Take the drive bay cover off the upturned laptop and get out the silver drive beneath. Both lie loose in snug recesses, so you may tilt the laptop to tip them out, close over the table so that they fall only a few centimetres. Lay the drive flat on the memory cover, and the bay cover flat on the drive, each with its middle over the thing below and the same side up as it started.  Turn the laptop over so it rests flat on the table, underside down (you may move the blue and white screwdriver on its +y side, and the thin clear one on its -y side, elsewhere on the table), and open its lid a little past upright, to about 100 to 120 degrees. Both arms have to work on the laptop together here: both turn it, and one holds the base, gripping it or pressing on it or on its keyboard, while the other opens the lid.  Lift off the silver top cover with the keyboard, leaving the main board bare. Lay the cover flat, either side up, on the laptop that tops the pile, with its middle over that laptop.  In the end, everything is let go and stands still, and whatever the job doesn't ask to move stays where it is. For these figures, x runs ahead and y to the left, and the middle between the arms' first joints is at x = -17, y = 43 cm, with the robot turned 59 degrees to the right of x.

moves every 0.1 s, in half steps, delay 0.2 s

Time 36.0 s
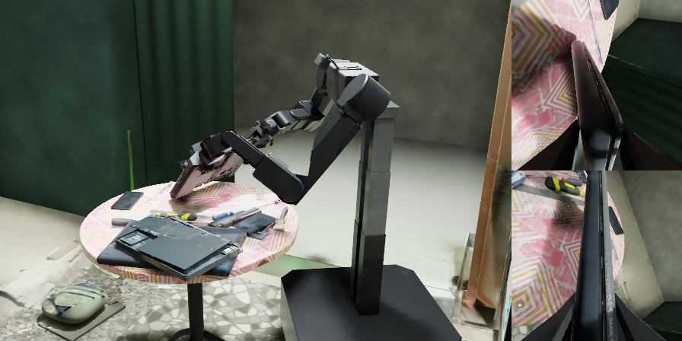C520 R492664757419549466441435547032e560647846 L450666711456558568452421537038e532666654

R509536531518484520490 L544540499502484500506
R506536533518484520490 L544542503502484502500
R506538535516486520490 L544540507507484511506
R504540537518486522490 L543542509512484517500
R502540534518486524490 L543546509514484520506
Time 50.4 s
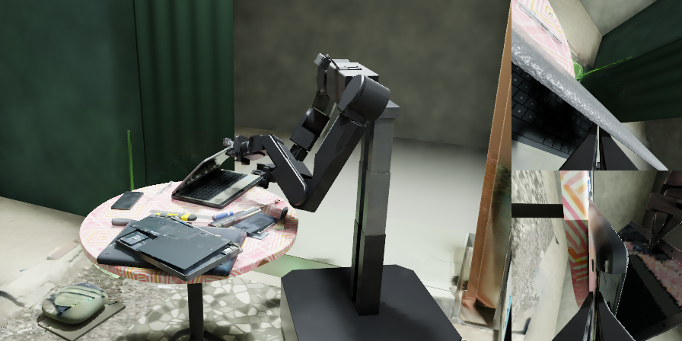C520 R495706780442487419509401509004e561656839 L473669753428537559512423562001e536670660

R512498483 L411442519474504531505
R512498483 L406454514472502531505
R512498483 L402462510473502529505
R512498485 L399474505471500529505
R512498485 L395482501469498529505
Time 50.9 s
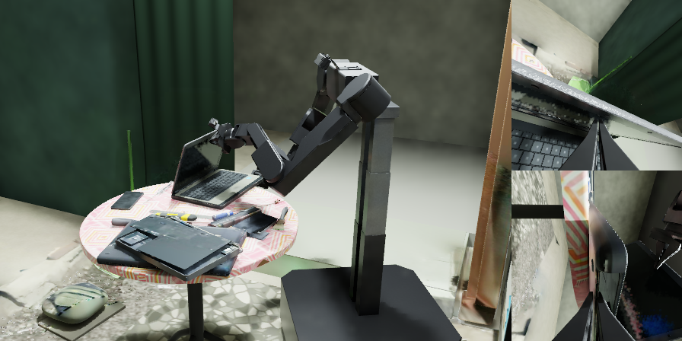C520 R496706780443487419509401509004e561656839 L456658760426532559535444575002e518653663

R510498485 L396496499469498527500
R511498487 L394504495467498527500
R511498487 L397514489467496525500
R509498487 L399520485469496523500
R509498487 L430518480481494512500
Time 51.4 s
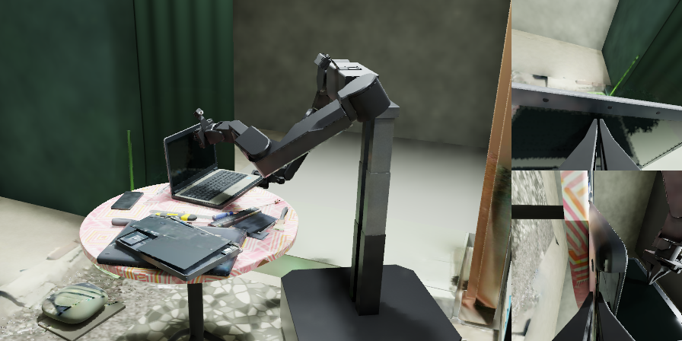C520 R496706779443487419509401509004e561656839 L437656765423528558551473582003e507637669

R509498487 L460512476490490503500
R509498487 L514492449496492502500
R509498487 L551474423
R509498487 L559472402500496504500
R509498487 L555482405500492504500
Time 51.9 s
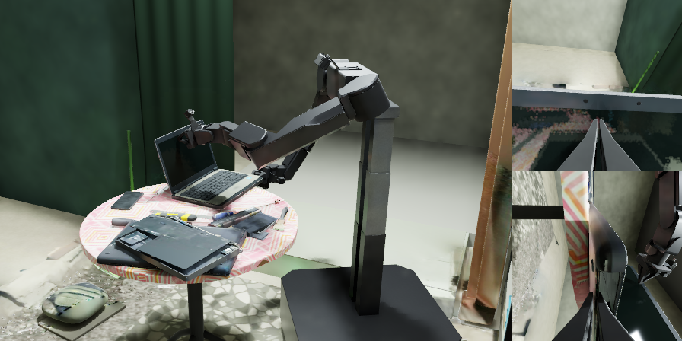C520 R496706779443487419509401509004e561656839 L428656758418529550548487587002e505631670

R509498487 L550496413500490502500
R509498487 L542498410500488502500e536532425
R511500487498498500514 L530500395498482502500e540530426
R511504489498498500511 L524502386500478500500
R517504510496498500513 L520494388498480504500
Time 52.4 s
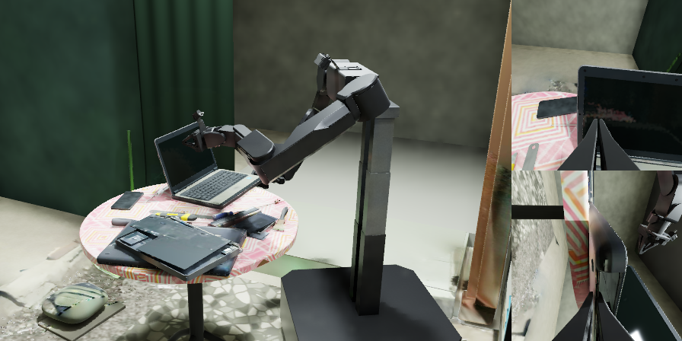C520 R496706779443487419509401509005e561656839 L435652729411528537536493593002e510634645

R516504536498502498505 L520490390500480504500
R518508552 L520496388500480504500
R517508566504504496500 L522498388498480504500
R496496570511506495517 L521498384498478502500e553516437
R479484562515506492517 L518494385498478504500e555516442
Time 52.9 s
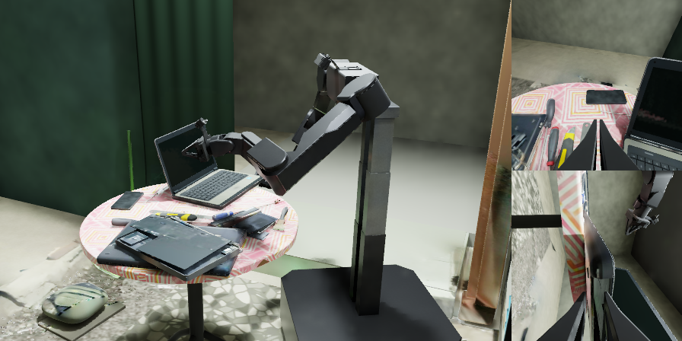C520 R502706781447484417509401514018e563655840 L439652699405527517517497598002e519635627

R468464557517502492509 L518500385500478502500
R463450548515500494500 L519500383498478502500
R459454526508500497500 L515494401498482504500
R455460509506502501500 L514498425500486504500
R459474491 L511500453500490502500
